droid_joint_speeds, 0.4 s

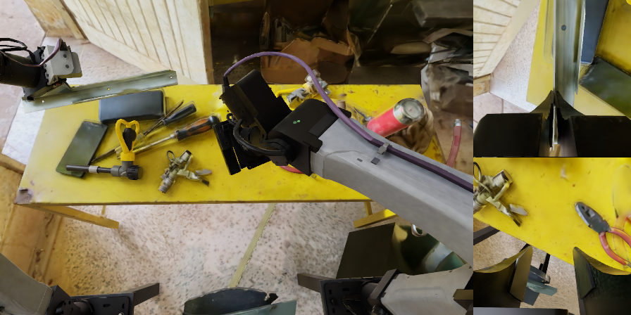R joints 41 100 78 -39 3 19, 303 -42 111, 40 28 -87, 39 -91 -11, 60. L joints 13 123 111 -58 31 92, 495 368 122, 40 -43 -81, -92 -19 -35, 2. Camera 96 -5 613, 38 -4 -92, -5 -100 3

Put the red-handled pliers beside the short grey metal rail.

[-0.31, -0.07, -0.04, -0.13, -0.33, -0.78, 0.31, 0.00, 0.00, 0.00, 0.00, 0.00, 0.00, 1.00]
